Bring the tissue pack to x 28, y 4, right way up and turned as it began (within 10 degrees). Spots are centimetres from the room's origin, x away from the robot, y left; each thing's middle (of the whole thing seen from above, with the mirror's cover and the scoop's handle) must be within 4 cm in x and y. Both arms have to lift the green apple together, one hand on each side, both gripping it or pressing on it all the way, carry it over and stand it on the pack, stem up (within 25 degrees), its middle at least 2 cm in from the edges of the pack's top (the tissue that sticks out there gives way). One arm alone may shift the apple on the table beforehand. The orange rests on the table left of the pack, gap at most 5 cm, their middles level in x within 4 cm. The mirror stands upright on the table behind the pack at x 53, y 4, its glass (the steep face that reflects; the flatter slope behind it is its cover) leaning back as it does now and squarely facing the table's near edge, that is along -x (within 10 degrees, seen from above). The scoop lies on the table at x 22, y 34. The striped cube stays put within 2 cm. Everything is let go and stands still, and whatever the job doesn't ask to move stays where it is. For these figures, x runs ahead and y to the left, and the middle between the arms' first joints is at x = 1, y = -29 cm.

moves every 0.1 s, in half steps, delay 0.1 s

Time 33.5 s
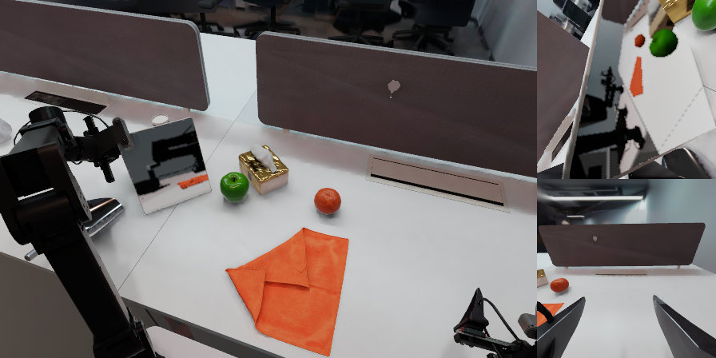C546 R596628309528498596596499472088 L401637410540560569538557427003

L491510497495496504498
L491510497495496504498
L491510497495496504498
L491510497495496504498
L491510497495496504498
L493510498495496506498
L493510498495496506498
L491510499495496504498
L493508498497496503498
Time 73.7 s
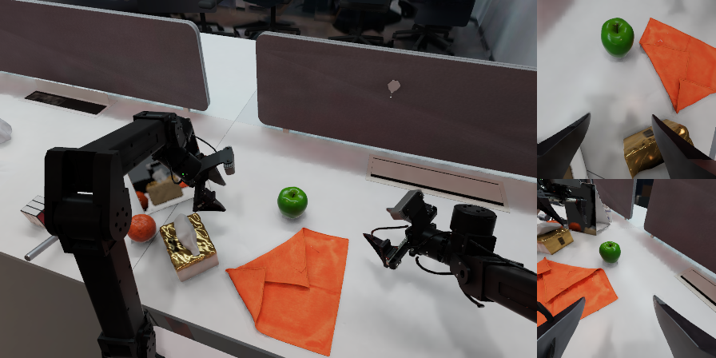C546 R554644359436539566569491572088 L469647379558581501511493401087

R447522537492462502500 L577502525506506486500
R446524535493462504500 L577502525505506484500
R446522535495462506500 L577502525505508484500
R448522535494464508500 L577500525505508484500
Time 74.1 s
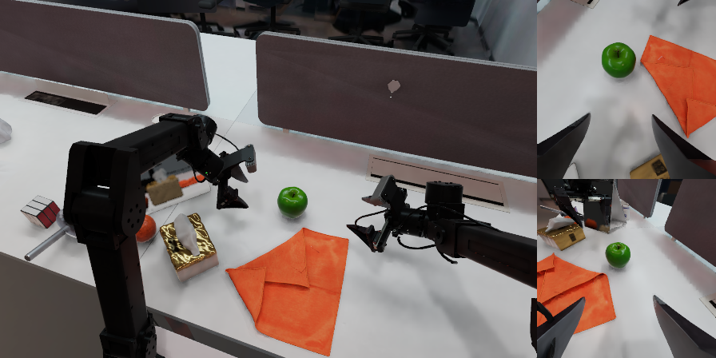C546 R545649369423541549551494586088 L483649382563577500507495400087

R450520534495464510500 L577500525505508484500
R467512514496476507500 L551498516504504486500
R469510509496478507500 L523496508503502491500
R468504518496476507500 L506496505
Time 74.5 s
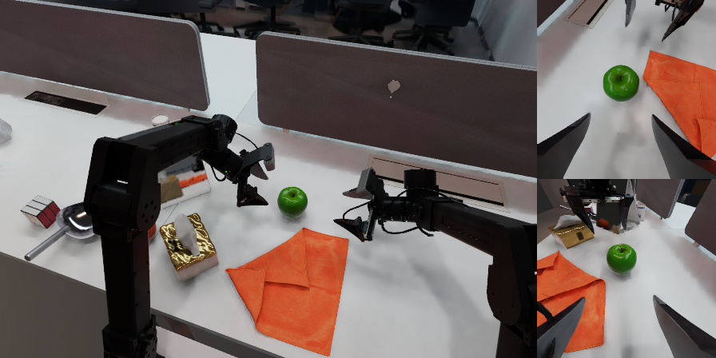C546 R538653377415540535537497593088 L494650385569573499502497400087

R465508517494476508500 L505496503
R477506501494484506500 L505496503
R480502498495486506500 L504496501
R480498504496486507500 L504498501
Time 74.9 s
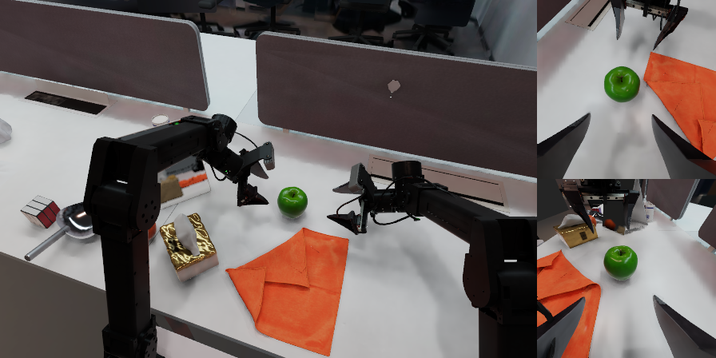C546 R534656381411539526527499596088 L494649386569572499503497400087

R478500503496486507500
R480502498495486506500
R483498499496488507500
R485496498496488507500
